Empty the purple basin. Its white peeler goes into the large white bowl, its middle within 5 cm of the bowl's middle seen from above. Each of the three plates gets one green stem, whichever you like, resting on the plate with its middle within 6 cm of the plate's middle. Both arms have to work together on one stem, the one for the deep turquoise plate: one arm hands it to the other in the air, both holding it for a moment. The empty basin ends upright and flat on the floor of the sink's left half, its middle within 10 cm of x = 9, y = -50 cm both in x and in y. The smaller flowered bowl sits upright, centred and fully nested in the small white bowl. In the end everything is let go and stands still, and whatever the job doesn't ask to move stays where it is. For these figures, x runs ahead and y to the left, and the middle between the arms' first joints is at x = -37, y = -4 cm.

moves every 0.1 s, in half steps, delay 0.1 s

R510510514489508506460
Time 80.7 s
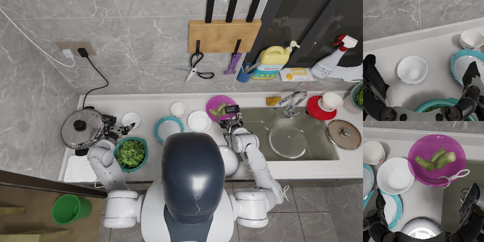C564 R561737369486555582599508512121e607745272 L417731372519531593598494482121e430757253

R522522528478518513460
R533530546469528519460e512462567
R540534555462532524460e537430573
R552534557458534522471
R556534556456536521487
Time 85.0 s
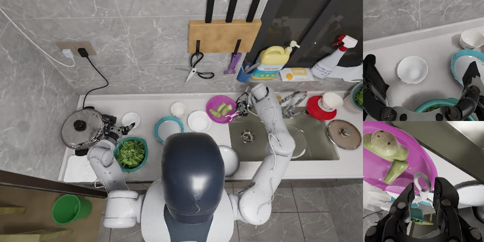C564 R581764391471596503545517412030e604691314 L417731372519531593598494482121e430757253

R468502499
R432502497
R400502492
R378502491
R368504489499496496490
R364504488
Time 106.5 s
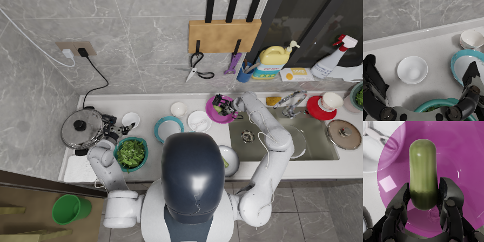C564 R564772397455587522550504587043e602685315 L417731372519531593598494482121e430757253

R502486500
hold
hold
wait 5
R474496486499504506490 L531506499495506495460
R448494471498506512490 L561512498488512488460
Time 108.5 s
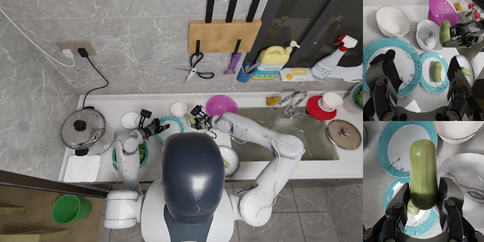C564 R513765369430565528559532574043e610688309 L476743370567545559572444460076e432757262

R432496457496504514490e493534505 L576516496486514486500
R450498468498500512490 L553506496491510491500e489496517
R476500486 L524502500497506495500e478496509
R491500492 L506504499
hold
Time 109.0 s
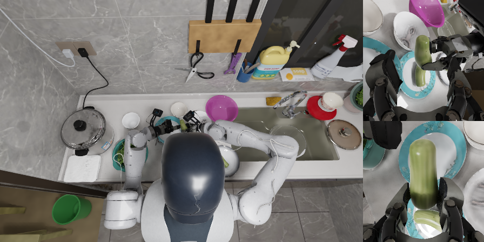C564 R500765361425559528558540571043e609693310 L491746369576543548563434459076e431756266

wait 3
L518508511498498500500
L537516522496498497500
L547518524
L543518523e507496521
L535514520e501496518
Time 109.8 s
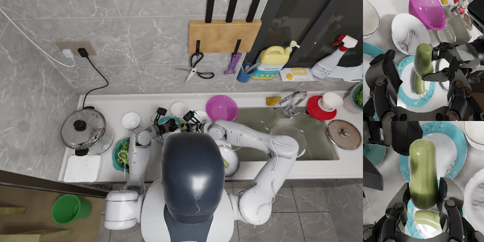C564 R500765361424559528558540571043e609693310 L497749374576543548563433460076e434756269

L528514515
L515508508498500502460
L506502501498500500460
L500500500500498500460
L500500500500500500460
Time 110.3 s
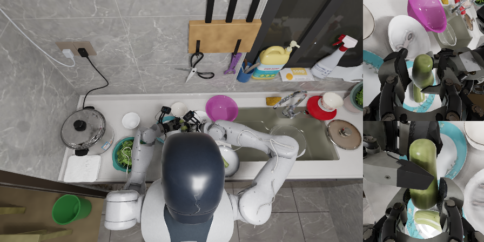C564 R500764361424559528558540571043e609693310 L501752376576544548563433461040e435756272

L504498499500500498465
L504496499500500498465
L504498499500500498465
L504498499
L504496499
L504496499
L504498499
L504498499
L504496499
L504496499
L504498499
L504498499
L504496499
L504496499
L504498499
L504498499
R502498500500500500524 L504496499
R504498499500500500524 L504496499
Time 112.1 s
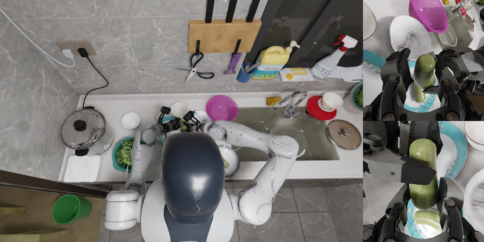C564 R500764361424559528557540571045e610693309 L501752377576543549563433461036e435756271

R528478490500502498520 L504498499
R550460482 L502498498
R582460495492510499485 L489510502488500510490
R604470509484518499484 L476522508476498523490
R620492533476530498490 L460530520468494535490
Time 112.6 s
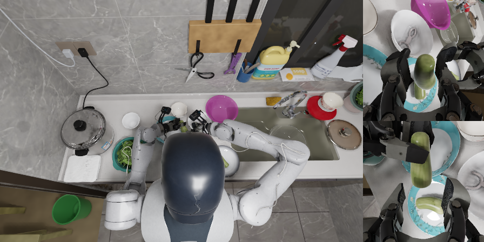C564 R511758359426561528560542567056e617690302 L500755376573551545567434466036e434754275

R624510546470536499500e534514453 L454538523461494542490e451454591
R629520555468540497500e526520462 L451538525459494544490e445438603
R629520555468540497500 L445540526458496546490
R625518552468538499500 L447538526458496546490
R627518553468540499500 L447538526456492546490e443364616
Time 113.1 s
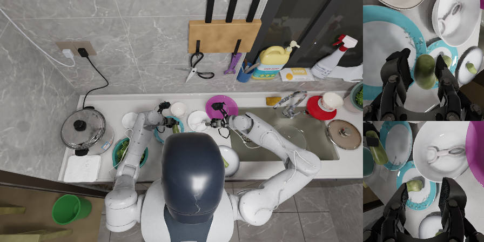C564 R541760369436571531577556531051e624692293 L488768380545587520589456492036e425741296

R627518555468540497500 L439544527460494548490
R625516554468538497500 L441546527464496545490
R623516554468538497500e484514524 L467554517479496527490
R623518552468538497500e477518533 L486564512494498513490
R608520546472536498500 L498560498e515500505
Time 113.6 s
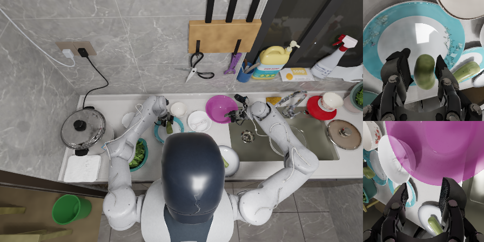C564 R572763383448581528581557486051e622692296 L476782385515599494599485506036e423716317

R599518542474532498500 L503546494e506496503
R568512531480522499500 L496520501
R545510521488514498500 L498506502
R517506507494506499500 L504498501
R506504501 L504498499
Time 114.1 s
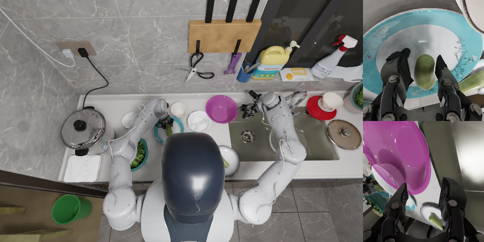C564 R590765392455586524576551460051e614694305 L476790385514599493599487506036e425717317

L504498499
L504498499
R501502496
R501502496
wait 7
L500498500500500500522
L500494500500500500522
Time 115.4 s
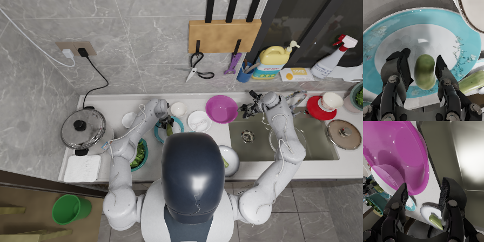C564 R590766392455586523576551459051e614694305 L476790384514599493599487506037e425716317

L500464502500500500518
L497438504
L497430542516494499480e478456513
L496436574529486497480e480458511
L487452593533484499488
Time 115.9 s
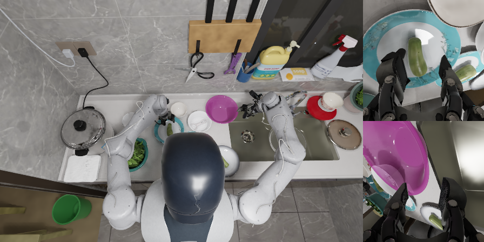C564 R590766392455586523576551459051e614694305 L477778389516599500598484508043e422712318

L492466598535482497500
L496478574527484496500
L500486549519490497500
L498498524508496499500
L499502506
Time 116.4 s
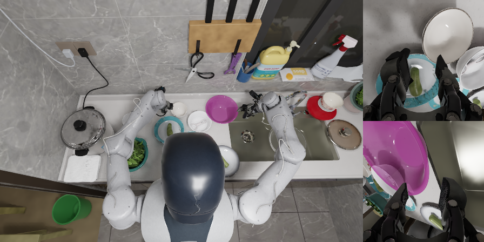C564 R590766392455586523576551459051e614694305 L476770408516595525596479516037e422709319

hold
hold
hold
L505522507
L510546514
L512556512
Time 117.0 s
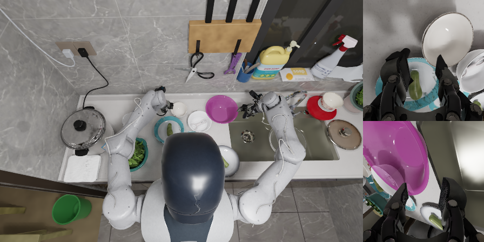C564 R590766392455586523576551459051e614694305 L476773410517595526596479516037e425710320

L511552510
L507540507
L505532505
L501518504500498502463
L500508500500500500463
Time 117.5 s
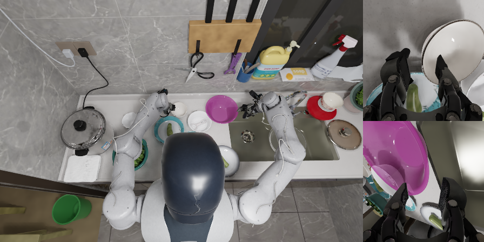C564 R590766392455586523576551459051e614694305 L479782413516595525596479516030e432712320

L498502500500500500478
hold
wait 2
L496480499
L496460499
L493442503
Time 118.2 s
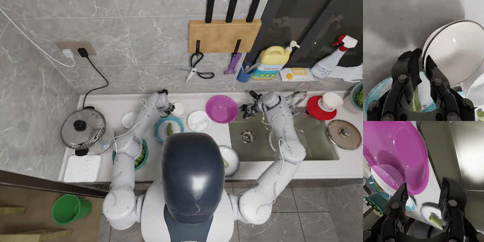C564 R590766392455586523576551459051e614694305 L478781412516596524596480517005e432712320

L488438502
L484450501
L488462502
L496480501
L500490502
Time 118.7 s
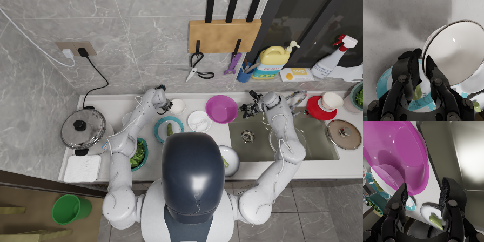C564 R590766392455586523576551459051e614694305 L476770412516596525597480516005e426708321

L500496500
L500496500
hold
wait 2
Le489472506
Le484444512
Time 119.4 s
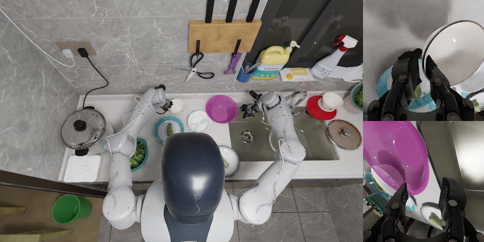C564 R590766392455586523576551459051e614694305 L476770411517595525596478517005e426706321

L489496506e490428513
L487496506503500507496e498426512
L485498506503500507496e506426511
L485498506503502507496e517428509
L489498506503502507496e529432507
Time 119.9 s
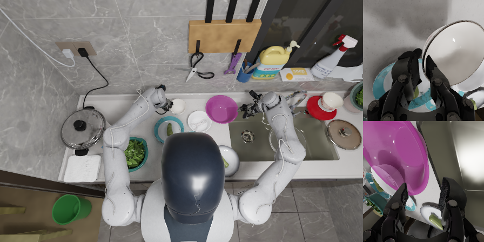C564 R590766392455586523576551459051e614694305 L477770411518595525596477517005e425690324

L491496505e538436506
L489496506e544440503
L487496506e536460502
L489498506
L493498503
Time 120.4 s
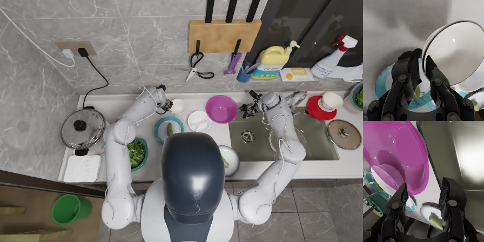C564 R590766392455586523576551459051e614694305 L476769411516595525596479517005e433677325

hold
L502496502
L499496504
L499496504
L499496504
L501498504
hold
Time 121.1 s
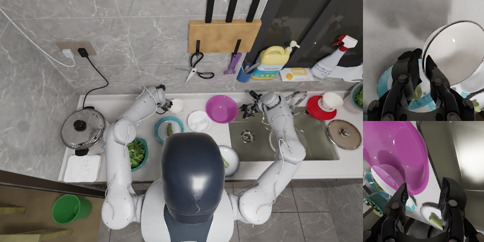C564 R590766391455586523576551459051e614694305 L475769412516595526596480516005e432676325

hold
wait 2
L476496486500484498496
L450492474501466496496
L421482461501452494496
L410478453503442492496
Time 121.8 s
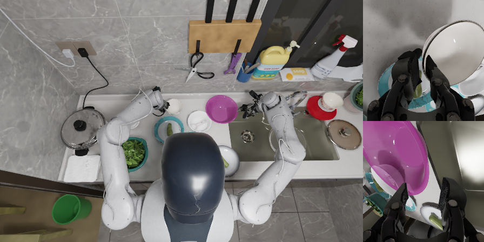C564 R590766391455586523576551459051e614694305 L468769408512595529592478533005e425673322

L405478446504438490496
L408480445502438490496
L411484447501440492496
L413486452501438494496
L417490452498438498496e459484463
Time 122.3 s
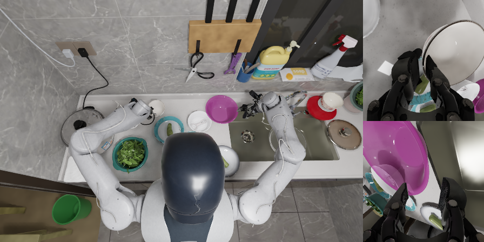C564 R590766391455586523576551459051e614694305 L441765395498594535556472578005e401670311

L417492452498438498496e473478469
L416492456498438502496
L414498456496438501496
L425500460496444499496
L427500462496446501496
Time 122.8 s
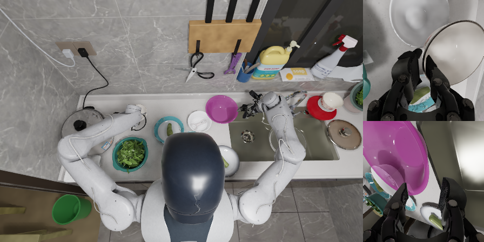C564 R590766391455586523576551459051e614694305 L419764381481595526503474597005e393667304

L450498474498462502496
L468498487498476500496
L483498495500488500496
L492498501
hold
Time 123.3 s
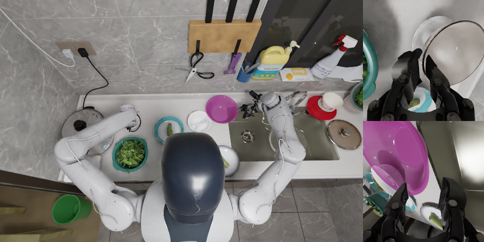C564 R590766391455586523576551459051e614694305 L409764375475595518478477595005e391668302

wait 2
L496524499
L496552499504500503496
L497564495
L501558494
L500542498
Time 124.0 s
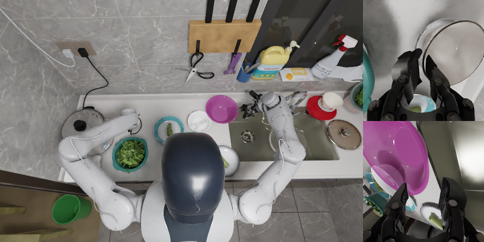C564 R590766391455586523576551459051e614694305 L408773375474594520478474594005e392671304

L500532498
L502516500498502500514
L502506500498502500513
L500502500500500500509
hold
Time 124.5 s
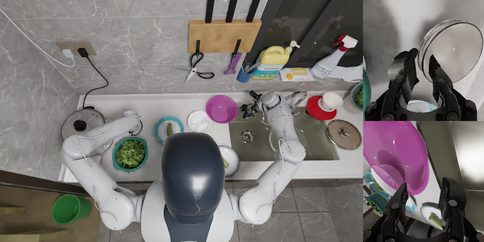C564 R590766391455586523576551459051e614694305 L408778375474595519478475594016e393674306

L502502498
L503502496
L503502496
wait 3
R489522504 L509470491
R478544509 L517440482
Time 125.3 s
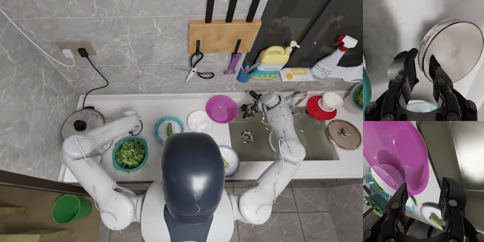C564 R590766392455586524576551459051e614695305 L409777375474595519478475594016e393673305

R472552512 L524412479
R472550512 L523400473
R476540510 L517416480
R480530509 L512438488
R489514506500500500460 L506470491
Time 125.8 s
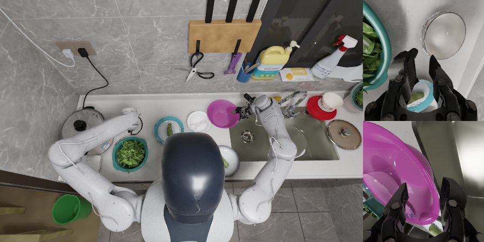C564 R584778394455586523576550459051e609700309 L413758369474595519478475594016e389665298

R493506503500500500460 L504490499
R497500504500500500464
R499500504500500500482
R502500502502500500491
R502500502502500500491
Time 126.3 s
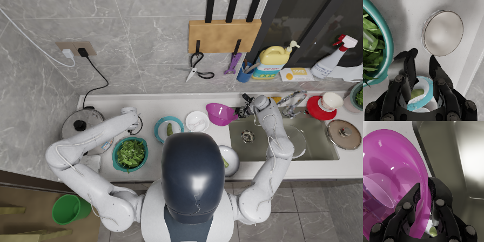C564 R583779394455586523576550459010e608700310 L414755368474595520478475594016e388664297

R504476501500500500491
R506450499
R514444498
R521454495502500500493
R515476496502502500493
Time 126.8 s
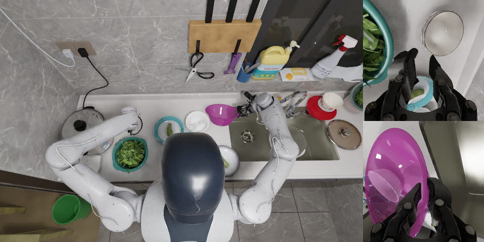C564 R585771393455586522576551459008e610697308 L414756368474595519478475594016e388664297

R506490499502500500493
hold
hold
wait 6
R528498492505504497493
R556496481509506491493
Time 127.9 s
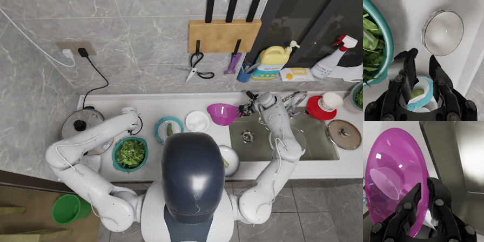C564 R587769393455586524576551460008e613696305 L414756368474595519478475594016e388664297

R594494467516510488493
R612494459520512489493
R623494455522514489493
R623496453522512487493
R610512457520512487493
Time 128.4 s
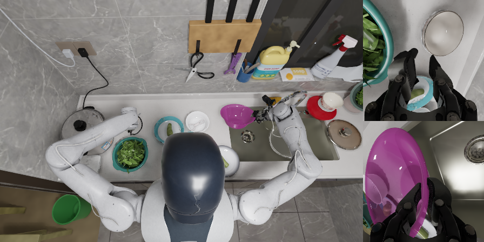C564 R611768385467585542578549462008e626694289 L414756368474595519478475594016e388664297

R595528461518514489493
R595564463516518486493
R500500500500500500493
R500500500500500500493
R513502510511502498493
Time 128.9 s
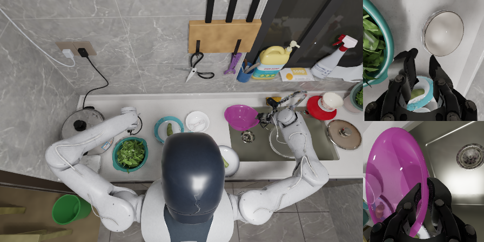C564 R615768384468581549580551468008e629694282 L413755368474595519479475595016e388664297

R504506499
hold
hold
R488502476505504497493
R477502452509508493493
R495506430516516488493
